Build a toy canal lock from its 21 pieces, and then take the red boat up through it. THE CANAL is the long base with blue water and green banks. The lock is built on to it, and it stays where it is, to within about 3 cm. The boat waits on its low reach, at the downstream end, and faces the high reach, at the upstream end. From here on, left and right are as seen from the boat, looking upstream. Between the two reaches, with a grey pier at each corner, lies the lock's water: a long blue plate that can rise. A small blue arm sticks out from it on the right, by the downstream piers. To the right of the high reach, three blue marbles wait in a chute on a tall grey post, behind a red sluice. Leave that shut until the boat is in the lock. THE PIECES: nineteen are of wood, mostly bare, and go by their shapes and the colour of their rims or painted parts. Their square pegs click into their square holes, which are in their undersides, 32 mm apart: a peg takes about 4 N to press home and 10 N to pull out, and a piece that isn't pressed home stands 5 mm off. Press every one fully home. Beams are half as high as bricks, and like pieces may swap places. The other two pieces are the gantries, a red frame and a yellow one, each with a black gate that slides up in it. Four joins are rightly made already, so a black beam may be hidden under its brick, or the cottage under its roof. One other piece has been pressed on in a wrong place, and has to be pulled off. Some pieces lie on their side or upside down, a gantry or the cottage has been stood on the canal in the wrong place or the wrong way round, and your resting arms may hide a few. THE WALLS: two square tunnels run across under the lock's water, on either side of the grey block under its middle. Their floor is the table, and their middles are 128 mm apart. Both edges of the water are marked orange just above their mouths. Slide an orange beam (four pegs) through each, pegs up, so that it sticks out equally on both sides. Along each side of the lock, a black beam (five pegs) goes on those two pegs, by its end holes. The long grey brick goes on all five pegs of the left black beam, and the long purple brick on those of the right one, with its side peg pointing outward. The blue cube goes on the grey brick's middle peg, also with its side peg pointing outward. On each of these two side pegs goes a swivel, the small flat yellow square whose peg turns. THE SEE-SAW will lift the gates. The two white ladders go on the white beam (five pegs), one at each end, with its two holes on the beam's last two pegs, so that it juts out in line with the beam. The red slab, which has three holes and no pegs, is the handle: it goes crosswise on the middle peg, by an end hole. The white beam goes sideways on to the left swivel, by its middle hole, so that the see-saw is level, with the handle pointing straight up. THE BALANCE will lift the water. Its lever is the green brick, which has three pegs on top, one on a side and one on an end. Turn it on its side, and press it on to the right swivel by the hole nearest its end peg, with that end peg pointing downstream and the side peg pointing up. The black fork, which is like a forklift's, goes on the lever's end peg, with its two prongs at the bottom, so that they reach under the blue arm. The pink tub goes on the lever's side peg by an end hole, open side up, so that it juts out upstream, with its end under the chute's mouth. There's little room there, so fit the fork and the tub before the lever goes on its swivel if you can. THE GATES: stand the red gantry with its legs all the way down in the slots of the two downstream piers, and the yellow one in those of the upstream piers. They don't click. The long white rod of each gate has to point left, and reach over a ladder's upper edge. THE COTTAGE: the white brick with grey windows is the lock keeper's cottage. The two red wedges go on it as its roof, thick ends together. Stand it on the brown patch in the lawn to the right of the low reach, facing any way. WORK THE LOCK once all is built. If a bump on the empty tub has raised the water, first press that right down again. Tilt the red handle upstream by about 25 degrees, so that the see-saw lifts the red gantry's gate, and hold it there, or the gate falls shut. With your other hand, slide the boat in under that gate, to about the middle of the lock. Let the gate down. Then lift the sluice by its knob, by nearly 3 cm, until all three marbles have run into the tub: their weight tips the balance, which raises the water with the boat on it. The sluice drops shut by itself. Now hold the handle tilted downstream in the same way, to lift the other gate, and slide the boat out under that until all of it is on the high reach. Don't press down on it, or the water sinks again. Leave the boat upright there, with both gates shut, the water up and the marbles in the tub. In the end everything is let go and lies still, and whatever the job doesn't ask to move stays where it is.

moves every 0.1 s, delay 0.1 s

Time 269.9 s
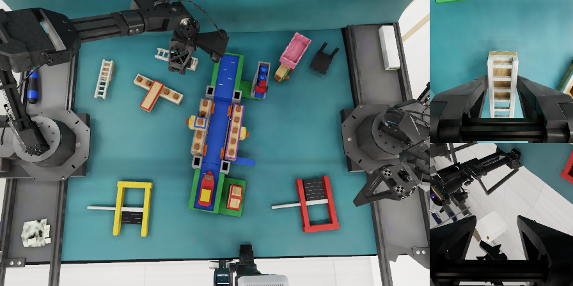C577 R574635251432560457564577505049 L482687354498600502469501405030

L435474477500508500490
L433483474500508500490
L435492473500507500490
L450507477500506500490
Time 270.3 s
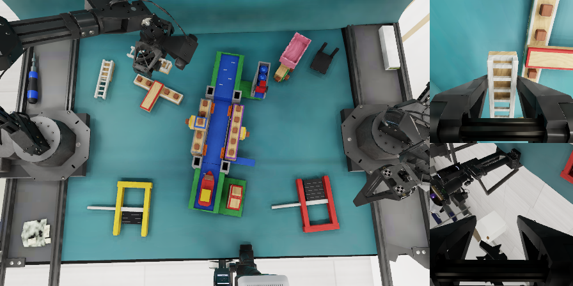C577 R574635251432560457564577505049 L461679346500600503458502409030

L463519482499504501490
L478525489
L487525494
L493518497
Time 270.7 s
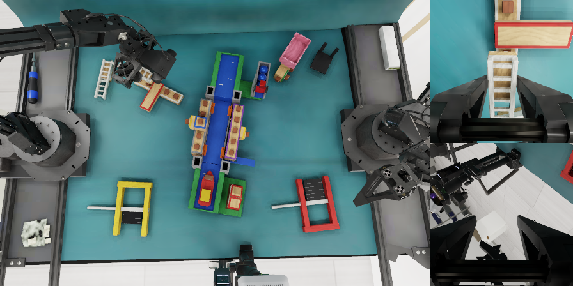C577 R574635251432560457564577505049 L453684342501600504455503411030

L493513497
L492510497
L493508497
L493508497
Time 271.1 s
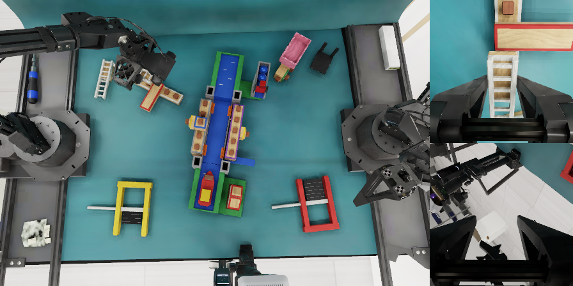C577 R574635251432560457564577505049 L454686343501600504455504411030

L493508497
L494506498
L496504499
L499502499
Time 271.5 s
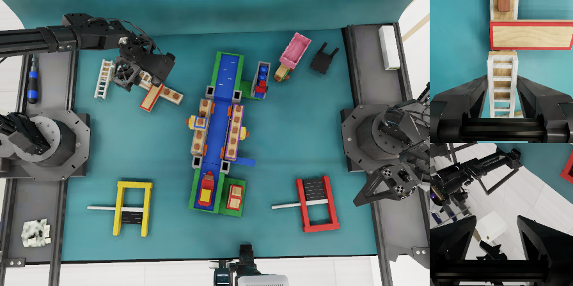C577 R574635251432560457564577505049 L452688342499600502455502411030

hold
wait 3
L499502500
L499504500500499499490
L499505500
